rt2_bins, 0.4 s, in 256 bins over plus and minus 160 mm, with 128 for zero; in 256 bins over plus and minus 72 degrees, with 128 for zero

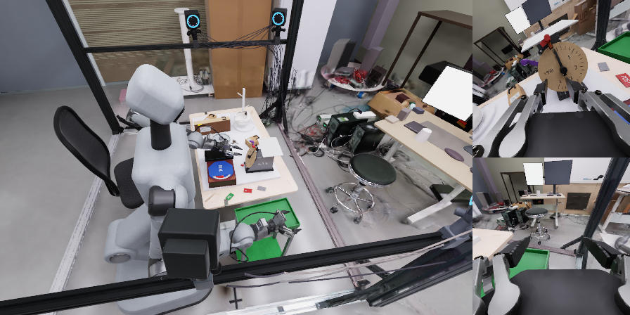R 540 -209 103, 95 14 -28, 15 -99 0, 100. L 391 303 126, 91 -14 -40, -28 -91 -32, 35. Camera 126 -650 1070, 17 68 -71, 97 -23 1

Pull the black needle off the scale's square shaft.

0 128 128 128 128 128 128 0 156 114 118 125 124 129 178
